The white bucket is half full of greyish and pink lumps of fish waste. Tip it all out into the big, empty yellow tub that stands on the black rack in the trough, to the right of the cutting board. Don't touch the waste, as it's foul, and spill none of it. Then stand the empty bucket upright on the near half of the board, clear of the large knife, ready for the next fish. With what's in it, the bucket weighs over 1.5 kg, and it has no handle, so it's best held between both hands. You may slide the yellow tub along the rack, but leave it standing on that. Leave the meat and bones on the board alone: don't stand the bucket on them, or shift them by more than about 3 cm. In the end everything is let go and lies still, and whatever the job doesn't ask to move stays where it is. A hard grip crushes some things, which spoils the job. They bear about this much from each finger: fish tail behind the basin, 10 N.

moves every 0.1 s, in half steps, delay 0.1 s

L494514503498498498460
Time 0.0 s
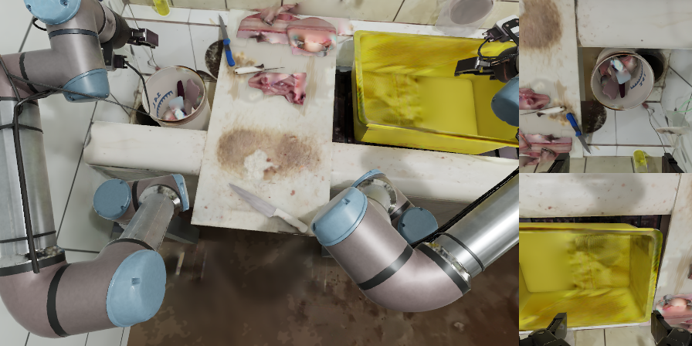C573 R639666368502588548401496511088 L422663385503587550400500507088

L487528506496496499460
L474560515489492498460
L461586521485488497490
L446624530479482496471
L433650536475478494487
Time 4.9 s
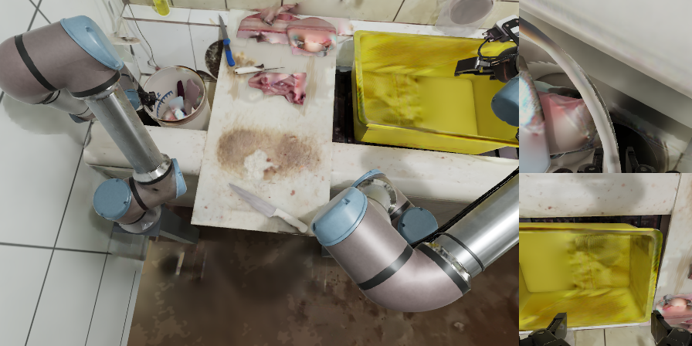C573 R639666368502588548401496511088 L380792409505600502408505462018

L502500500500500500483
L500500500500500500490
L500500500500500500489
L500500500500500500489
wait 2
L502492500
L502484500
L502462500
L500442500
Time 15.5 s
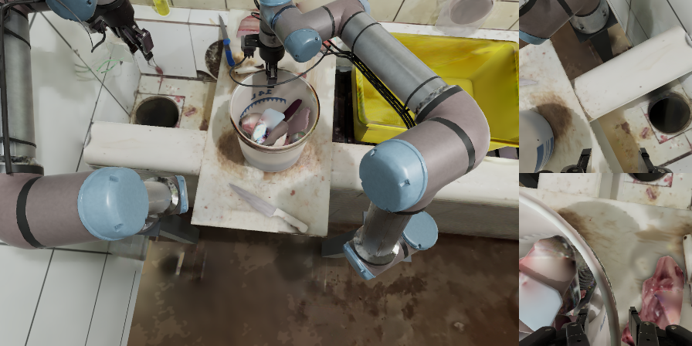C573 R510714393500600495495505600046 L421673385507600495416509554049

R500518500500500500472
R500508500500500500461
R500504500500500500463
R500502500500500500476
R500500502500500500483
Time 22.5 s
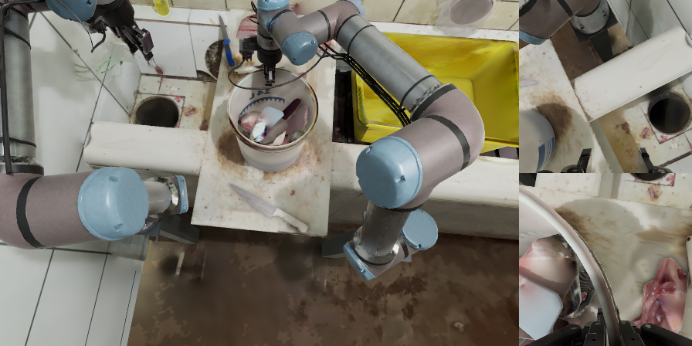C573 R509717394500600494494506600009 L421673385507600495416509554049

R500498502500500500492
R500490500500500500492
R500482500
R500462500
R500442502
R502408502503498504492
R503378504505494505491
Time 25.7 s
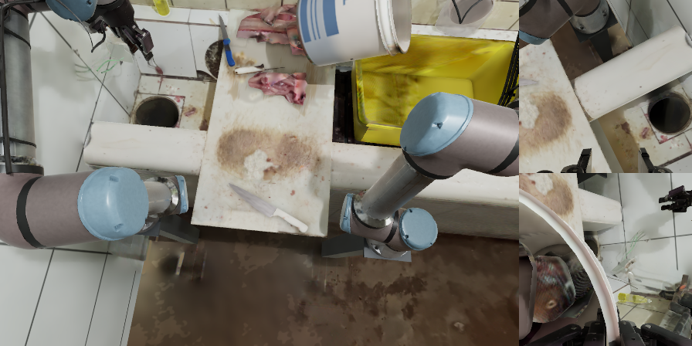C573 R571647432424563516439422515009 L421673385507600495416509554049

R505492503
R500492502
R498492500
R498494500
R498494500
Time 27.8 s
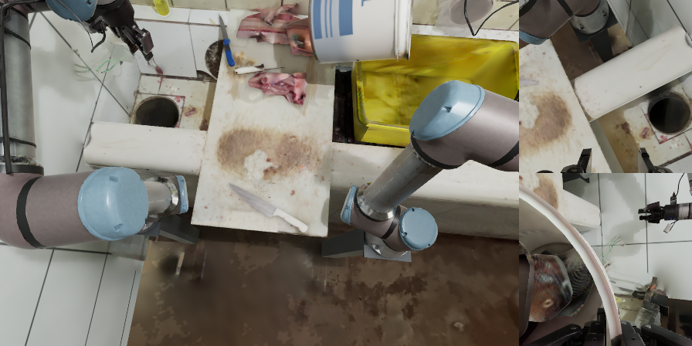C573 R588649429409539517462408508009 L421673385507600495416509554049

R666530473514504569492
R662532473514504567492
R654532473514504565492
R646528474511504563491
R636522474511502561491
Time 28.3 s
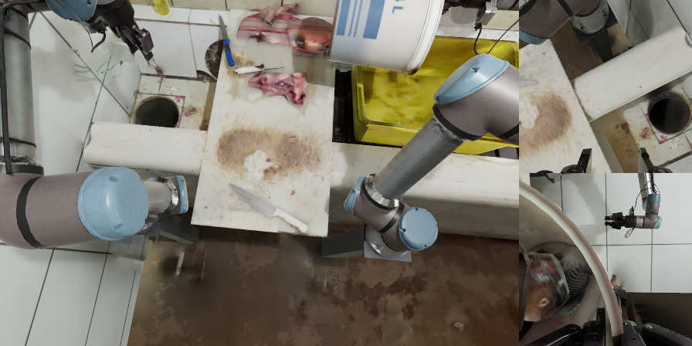C573 R612654425402506519495400501010 L421673385507600495416509554049

R628514475511502559491
R620510477510502555491
R612510478509502551491
R604512477509502549491
R598516479508500545491
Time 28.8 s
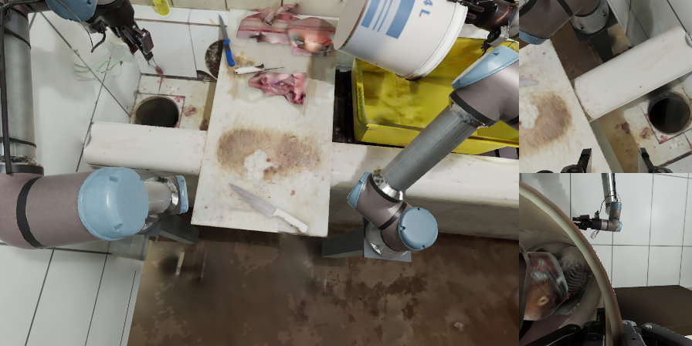C573 R629657421405477520522403495010 L421673385507600495416509554049

R592518480508500545491
R590522480508500543491
R588526480506500544491
R586530481506500544491
R586534481506500544491
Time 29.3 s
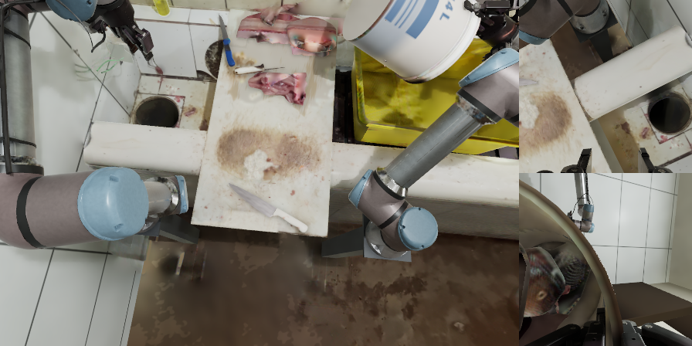C573 R642660418412457518542410491010 L421673385507600495416509554049

R584538481506500544491
R584534481506500544490
R582530481508500543490
R580526484508500543490
R578524484508500543490
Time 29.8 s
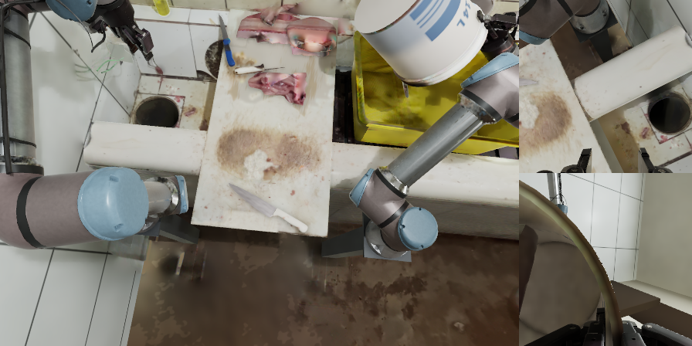C573 R654665416422439516560421487010 L421673385507600495416509554049

R569518488507500537491
R559518489506500532491
R543514492502500524491
R530510495501500516491
R520506496500500510491
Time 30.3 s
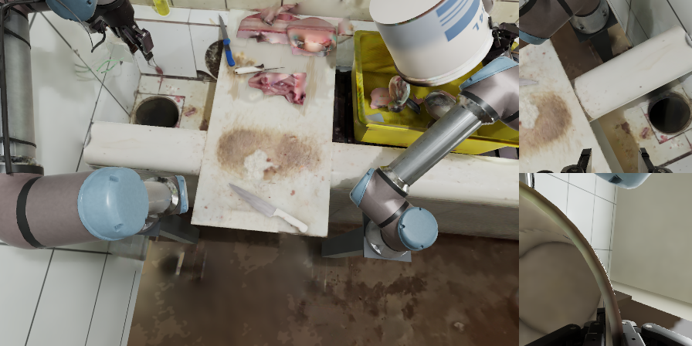C573 R662667414433427514571431485010 L421673385507600495416509554049

R512504500499500506491
R508504501
R508502501
R506502501
R504502499
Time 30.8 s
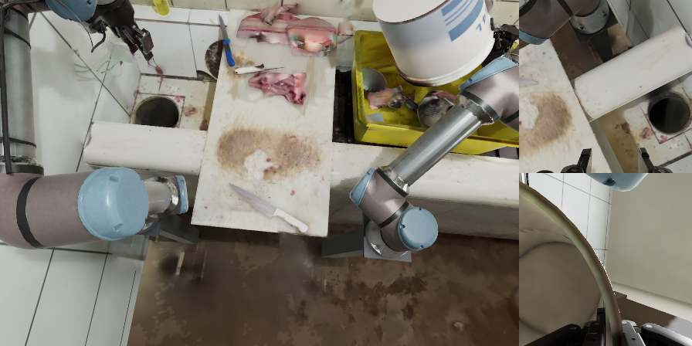C573 R663668414434426514573433485010 L421673385507600495416509554049

hold
hold
hold
hold
hold
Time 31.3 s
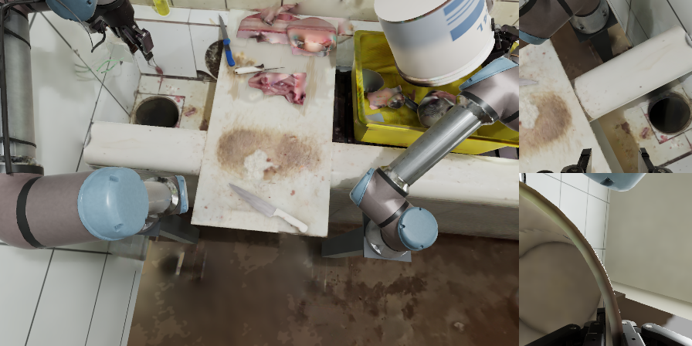C573 R663668414435425514573434485010 L421673385507600495416509554049

hold
R486488499499500494491
R471478497498500488491
R435456491495500474491
R406438488493500461491
R365424481490500443491
R331416477485500429491
R302422474483500418491
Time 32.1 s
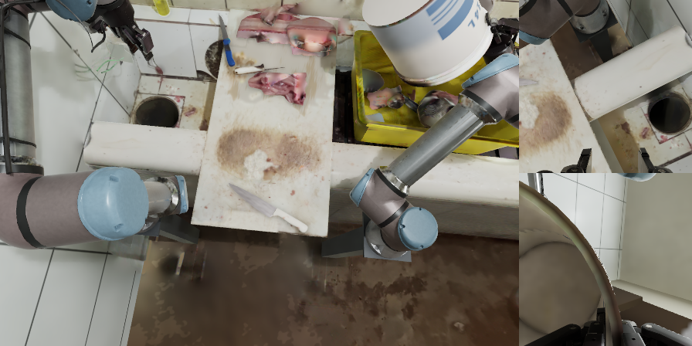C573 R651660412422439516560421488010 L421673385507600495416509554049

R282432472482500410491
R271454470481500404491
R267472468480500400491
R271486470480502402491
R279494470481502404491
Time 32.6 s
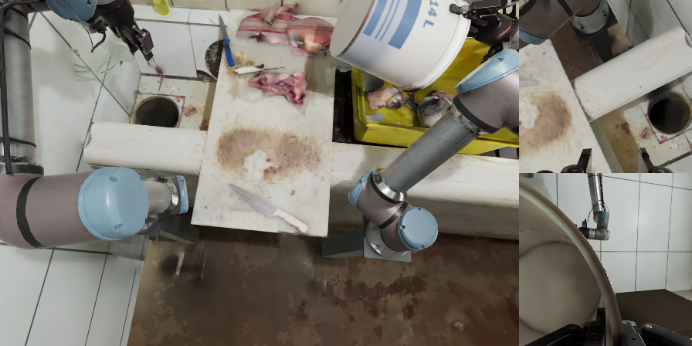C573 R617653407403485518515401498010 L421673385507600495416509554049

R294496474484504411491
R307496476485504417491
R317498478486504421491
R325500478487506425491
R327506478487510427492
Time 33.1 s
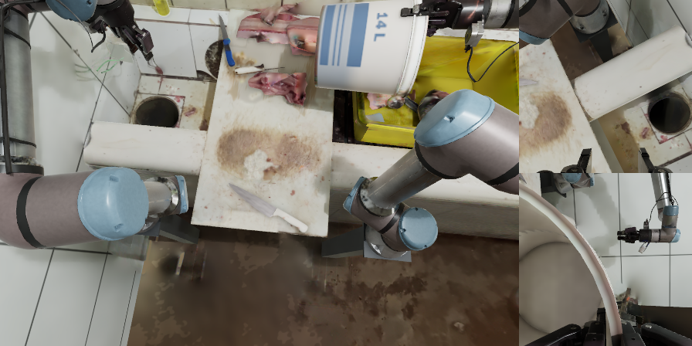C573 R587654403407531518470405507009 L421673385507600495416509554049

R327514478485514427492
R323524477485522426492
R317532476482528422492
R307548476477538419492
R297560475475546415492
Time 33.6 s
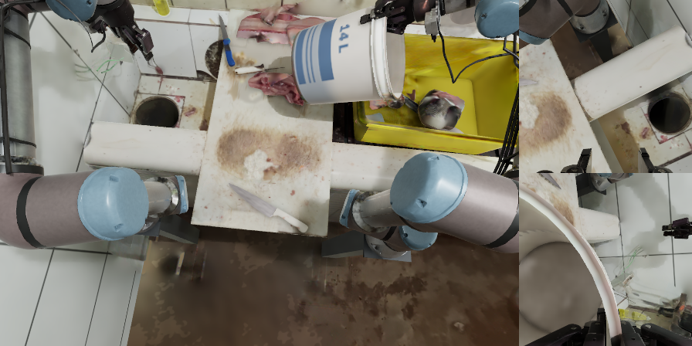C573 R563659400426565518438424519009 L421673385507600495416509554049

R290574474470556414492
R286584473466562415492
R286598475463568417492
R290606474460572422492
R300620473457574428492
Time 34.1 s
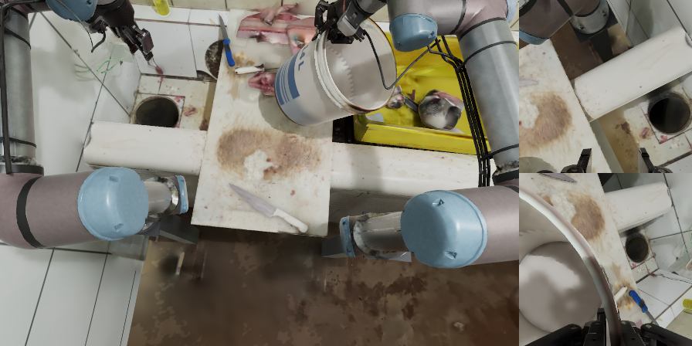C573 R533672396466593516422463551009 L421673385507600495416509554049

R310632471454576435492
R328652470454578445492
R343670471453578453492
R382672476464566468492
R418670482474554478492
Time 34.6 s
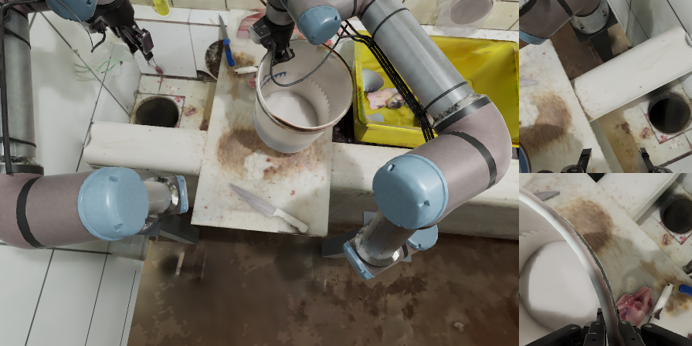C573 R507694392499600498444501583009 L421673385507600495416509554049

R451648488485536486492
R472624493493522493492
R485594497497510496492
R491566497
R496542499
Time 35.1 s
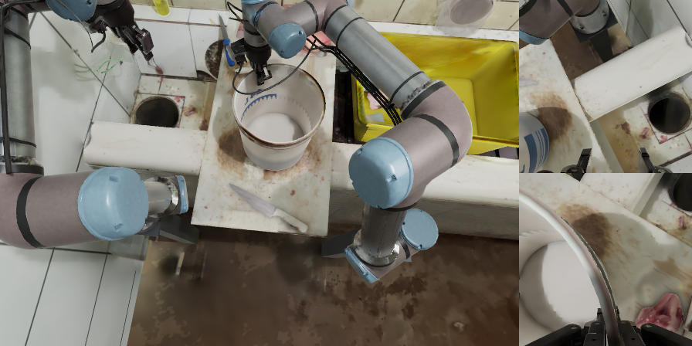C573 R502713391504600492457509590009 L421673385507600495416509554049

R498524498
R498512498
R498506498
R498504498
hold
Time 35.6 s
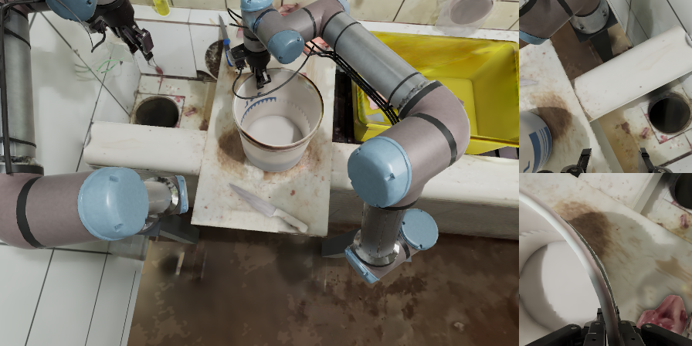C573 R501716390504600492457509590009 L421673385507600495416509554049

hold
R498500500498500500540
R500500500498502500540
R500500500498502500540
R500500500500502500540
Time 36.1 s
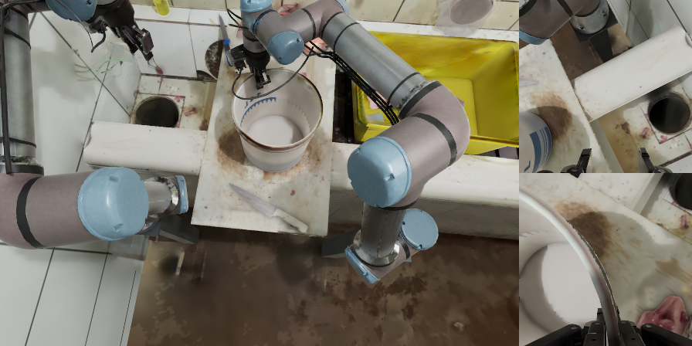C573 R501717390504600492457509590019 L421673385507600495416509554049

R500490502500500500529
R501480504500500500513
R499450506
R499424508
R496380511
